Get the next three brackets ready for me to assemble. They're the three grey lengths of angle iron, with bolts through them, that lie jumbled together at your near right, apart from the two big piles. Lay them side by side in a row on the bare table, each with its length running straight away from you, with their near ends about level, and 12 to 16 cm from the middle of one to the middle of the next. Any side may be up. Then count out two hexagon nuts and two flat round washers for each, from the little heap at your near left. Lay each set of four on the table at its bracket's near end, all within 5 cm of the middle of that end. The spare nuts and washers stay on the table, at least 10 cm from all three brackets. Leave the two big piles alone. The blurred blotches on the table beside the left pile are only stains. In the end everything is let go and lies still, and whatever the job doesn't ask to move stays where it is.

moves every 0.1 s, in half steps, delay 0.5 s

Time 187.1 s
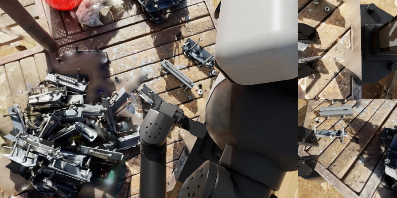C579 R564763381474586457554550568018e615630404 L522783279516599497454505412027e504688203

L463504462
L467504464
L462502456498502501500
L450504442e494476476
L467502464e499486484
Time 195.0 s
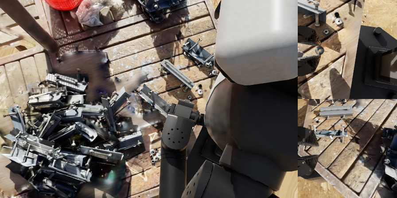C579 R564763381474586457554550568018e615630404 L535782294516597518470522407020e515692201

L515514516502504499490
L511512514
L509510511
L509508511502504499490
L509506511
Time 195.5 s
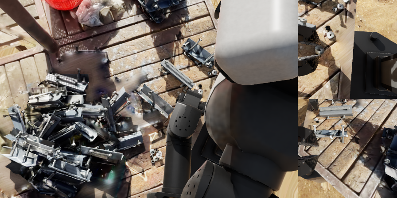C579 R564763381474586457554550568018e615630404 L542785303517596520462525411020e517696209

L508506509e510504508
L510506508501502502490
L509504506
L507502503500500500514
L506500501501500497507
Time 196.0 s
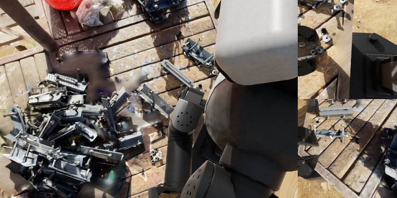C579 R564763381474586457554550568018e615630404 L544787306518596521460526412020e518697212

L504500499501500497505
hold
hold
hold
hold
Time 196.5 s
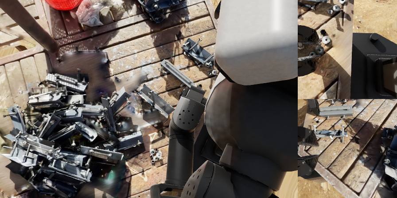C579 R564763381474586457554550568018e615630404 L545788307517596521459526412023e519698214

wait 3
L485470477497502502500
L470438453495504503500
L457456442495506503500
L456486440494506502500
L452502438491506504500
L464502459493504504500
L468502459495504503500
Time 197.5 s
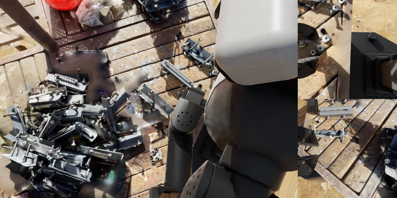C579 R564763381474586457554550568018e615630404 L543785304518597519459525412027e518696211

L465502449494506502500
L452504438491506504500
L464502459495504503500
L467500457495504503500
L465500449492506503500
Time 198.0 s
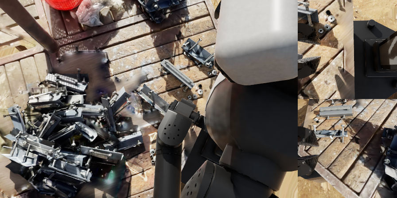C579 R564763381474586457554550568018e615630404 L535782291517598513454519413027e512692203

L454504440491506504500
L466502458495504503500
L466502455495504503500e494482480
L463502447494506502500
L456504440492504503500
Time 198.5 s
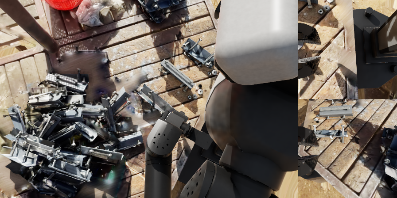C579 R564763381474586457554550568018e615630404 L527782279516598507450514414027e507687197

L468504454493502504500
L473502465495502503500
L478500469497504502500
L475500469497504502500
L479502475497502502500
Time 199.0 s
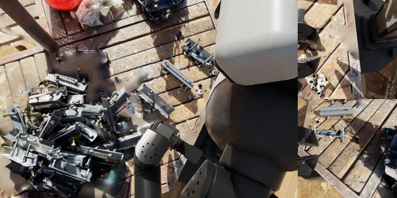C579 R564763381474586457554550568018e615630404 L517783264514599499445507417027e503681191

L482502480497502502500
L487500484
L488500489
L489500490498502501500
L489500490
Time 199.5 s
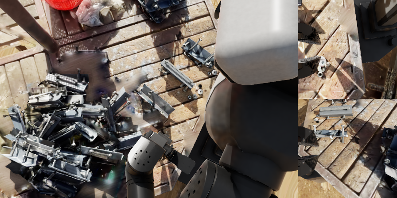C579 R564763381474586457554550568018e615630404 L511784255512599495443503418027e500676188

L491500489
L491502489498500501500
L493502493
L496500498
hold
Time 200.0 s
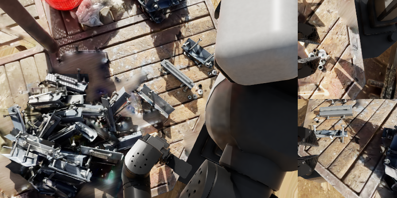C579 R564763381474586457554550568018e615630404 L509784251512599493442501419027e499675187

hold
hold
hold
hold
L498502497
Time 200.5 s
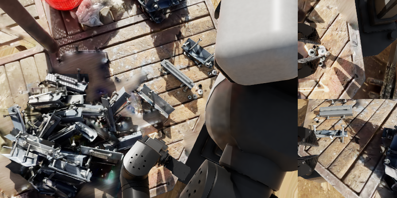C579 R564763381474586457554550568018e615630404 L508784250512599492442500419027e499674186

L500506493
L503506493
L506510494
L506514494
L507510496
L509510499
L507512500
L509510499
L507510500
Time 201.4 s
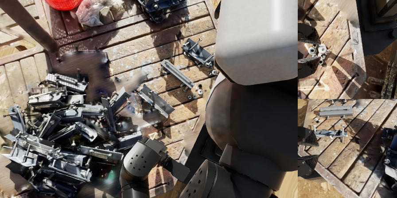C579 R564763381474586457554550568018e615630404 L507785249511599492442500419027e499674186

L507510500
L507508500499502498474
L507504500499502498474
L506502501500500500482
L504502499500500500482
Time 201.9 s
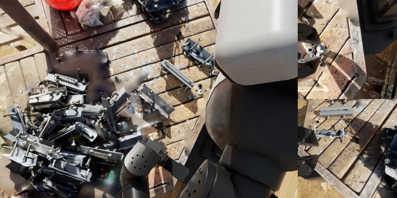C579 R564763381474586457554550568018e615630404 L507787248511599492442500419027e499675187

L503502498500500500482
L505502497
L505502497
L503502498
L503502498
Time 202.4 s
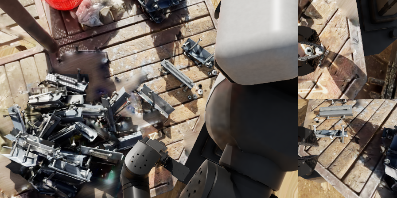C579 R564763381474586457554550568018e615630404 L507788249511599492442500419020e500675187

L505502497
L503502498
L500500500
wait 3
L501478502
L503454505
L512462533503502505490
L523482557506504506490
L541490571507504503490
L539494570505504504490
L540498572505504504490
L540500572507504503490
L526500547
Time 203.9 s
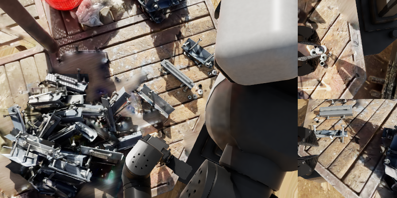C579 R564763381474586457554550568018e615630404 L509783252509599492441499419020e500675187

L525500546504504502490
L526500555503504505490
L535498565505504504490e529536541
L525498550e526528533
L518510536504500502490
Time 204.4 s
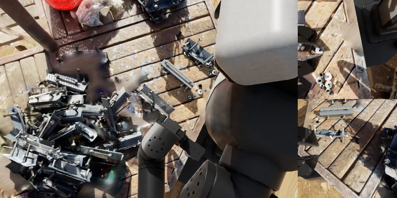C579 R564763381474586457554550568018e615630404 L517782268505600496438500421020e504684195

L510518527
L512520518
L513516516500502500490
L507512515
L504508514
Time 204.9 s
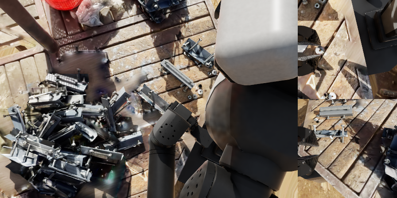C579 R564763381474586457554550568018e615630404 L523782280502600499436500423020e509691203

L503508512
L502508511503500501490
L503506512
L504506509
L503504508
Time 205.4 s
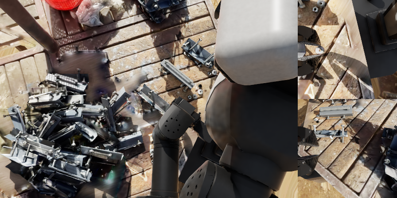C579 R564763381474586457554550568018e615630404 L526787284501600499435500424020e511693208

L501502504501500502514
L498500504501500502508
L502498503500500500505
L502498503
hold
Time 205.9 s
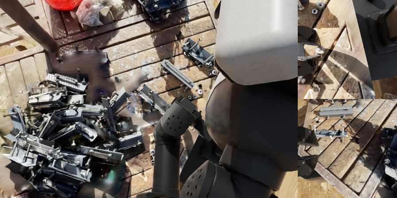C579 R564763381474586457554550568018e615630404 L527788286500600500435500424020e512694209

hold
hold
hold
hold
hold
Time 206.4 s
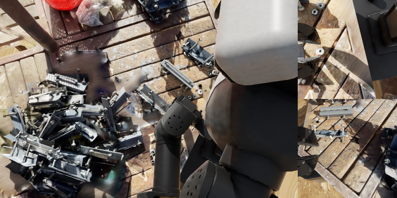C579 R564763381474586457554550568018e615630404 L527789286500600500435500424027e512694210

L493468490500508500493
L487438480500518500493
L473456470498528501495
L466486462498534501500
L467502457496536501500
L470504453496538501500
L471506455496538501500
L467506452494538502500
L469506456494536499500
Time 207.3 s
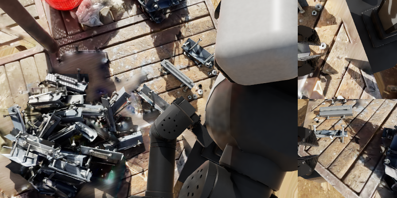C579 R564763381474586457554550568018e615630404 L524781282500600499424499435020e506691207

L469506456494536499500
L468506454496538501500
L470504453496538501500
L471504452496538501500
L472504454496538501500
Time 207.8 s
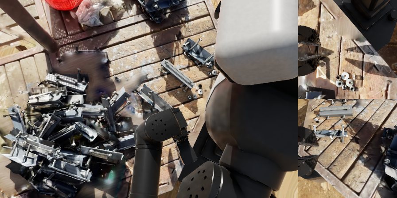C579 R564763381474586457554550568018e615630404 L518782271500600495407498464020e497686206

L475502454494538499500
L473502455494538499500e456460502
L474502457496534501500e453458504
L477502460496530501500
L484502465497524499500
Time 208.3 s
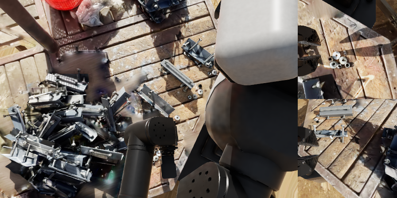C579 R564763381474586457554550568018e615630404 L510784259498600491400498497020e490681206

L491500479497514499500
L495500482497512499500
L494500487499512498500e479480511
L493500485499512498500e476478511
L489500483498510501500
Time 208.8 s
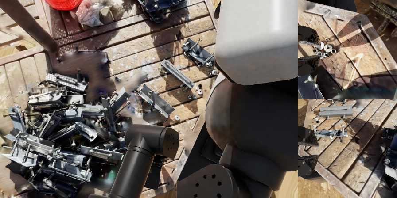C579 R564763381474586457554550568018e615630404 L505785250496599489403499525020e482673206

L494502487498510501500
L496502486497510499500
L495500489499510498500
L497500492500506500500
L500500493e489490509
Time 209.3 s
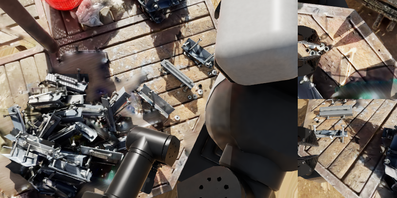C579 R564763381474586457554550568018e615630404 L502785246495599488407499537020e477668207

Le491492508
L496500501
hold
hold
hold
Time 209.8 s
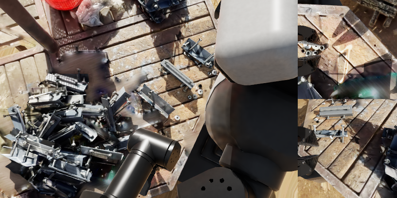C579 R564763381474586457554550568018e615630404 L501785244494599488410500543020e476666207

hold
L502504496
L505506492
L504508488
L505510490
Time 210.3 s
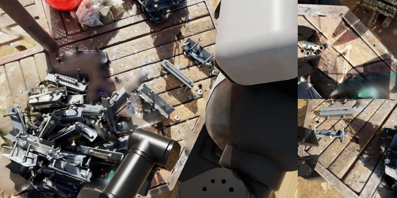C579 R564763381474586457554550568018e615630404 L501785243493599488410499543020e475666209

L503512491
L504510495
L504510495
L503512498e496500512
L503510498e494500513
L497508499
